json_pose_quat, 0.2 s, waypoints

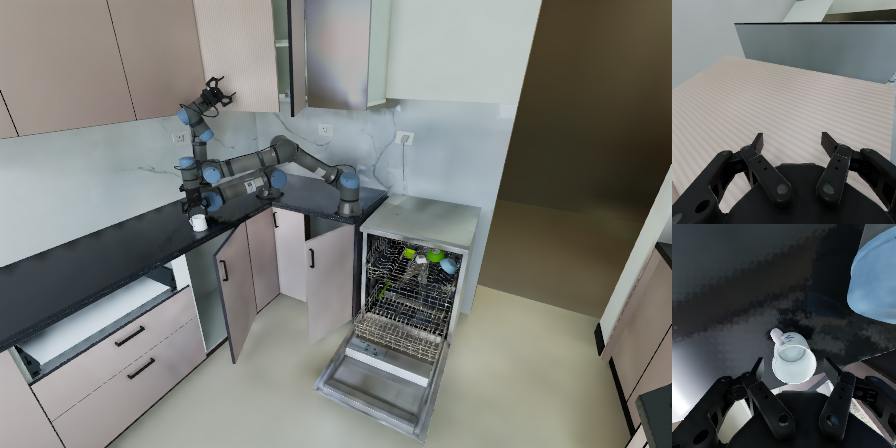R -588 310 916, 0 0 -100, 94 -35 0, 88. L -237 306 1558, 79 -37 49, 29 -48 -83, 87. Camera -1641 -1111 1652, 79 43 -43, 48 -88 0
{"right": {"position": [-0.588, 0.310, 0.916], "rotation": [0.000, -0.821, -0.570, 0.000], "gripper": 0.088}, "left": {"position": [-0.237, 0.306, 1.558], "rotation": [0.342, -0.332, 0.379, -0.793], "gripper": 0.087}}

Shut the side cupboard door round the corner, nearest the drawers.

{"right": {"position": [-0.588, 0.310, 0.933], "rotation": [-0.001, -0.821, -0.570, 0.000]}}
